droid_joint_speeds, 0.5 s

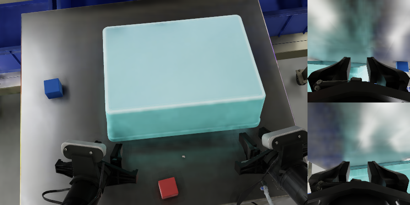R joints 31 67 -7 37 -23 -16, 259 -206 39, 79 20 -58, -16 98 13, 32. L joints -52 86 -24 -60 -29 30, 277 100 31, 74 -28 -62, 28 95 -10, 32. Camera 66 29 763, 38 -5 -92, -14 -99 0

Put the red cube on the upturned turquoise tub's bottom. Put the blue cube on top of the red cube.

[-0.17, -0.28, -0.02, -0.10, 0.49, 0.09, 0.62, 0.22, -0.24, 0.05, 0.32, 0.47, -0.31, 0.61]
